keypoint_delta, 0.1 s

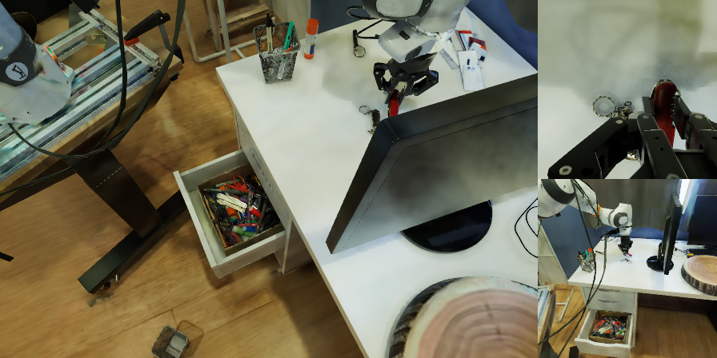R 287 620 531, 0 100 -1, 98 -1 -22, 24. Camera 662, 0 89 46, 100 0 0

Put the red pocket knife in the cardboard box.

R451461486519500493473501511
